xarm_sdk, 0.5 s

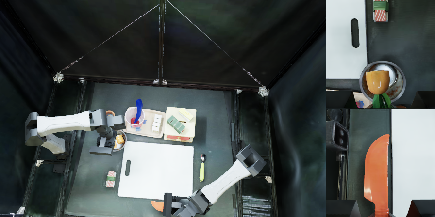R -239 -139 62, 2 43 -90, 100 -4 0, 18. L 69 200 143, -18 -3 -98, 7 100 -5, 24. Camera -266 -26 1324, 38 -1 -93, 3 -100 2
right.set_servo_cartesian([-239.4, -138.8, 62.2, 179.9, -25.4, 87.6])
right.set_gripper_position(209)
left.set_servo_cartesian([69.0, 200.0, 143.1, -177.3, -10.1, 175.7])
left.set_gripper_position(277)

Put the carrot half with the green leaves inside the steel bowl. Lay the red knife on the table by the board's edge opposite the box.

right.set_servo_cartesian([-254.1, -138.9, 52.2, 179.8, -25.5, 87.7])
right.set_gripper_position(68)
left.set_servo_cartesian([83.8, 208.4, 122.8, -179.7, -7.4, 174.8])
left.set_gripper_position(133)
